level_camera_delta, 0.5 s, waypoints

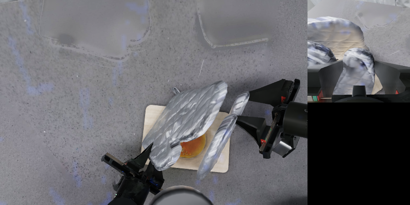R 168 531 90, -76 58 29, 54 33 77, 58. L 1 613 14, 39 44 81, 79 30 -54, 11. Camera 723, 0 98 18, 100 0 0

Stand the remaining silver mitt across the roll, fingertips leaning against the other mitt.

R500502502501501499482 L501502500501501501489
